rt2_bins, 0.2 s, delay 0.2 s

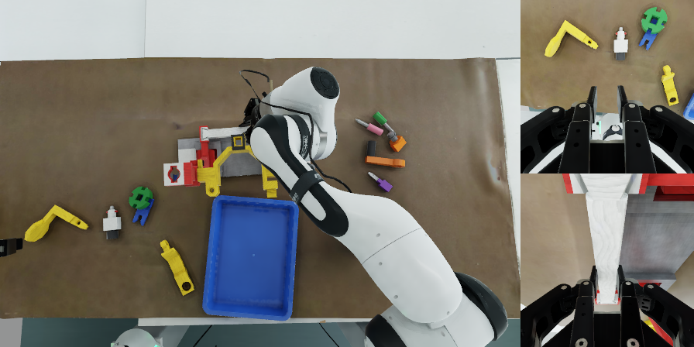R 680 51 59, -2 49 -87, -100 -6 -1, 26. L 389 485 308, 0 0 -100, 8 -100 0, 25. Camera 459 2 858, 12 0 -99, -1 -100 0

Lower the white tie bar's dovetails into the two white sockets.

0 129 129 136 128 125 128 139 128 128 128 128 128 128 180
